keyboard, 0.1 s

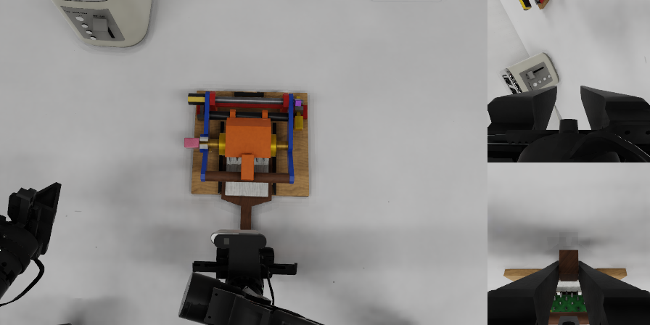R 6 729 28, 2 81 59, -100 0 3, 20. L -283 585 90, 15 63 77, -42 74 -52, 30. Camera 759, 0 97 24, 100 0 0

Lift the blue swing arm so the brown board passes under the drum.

R> s3 x20
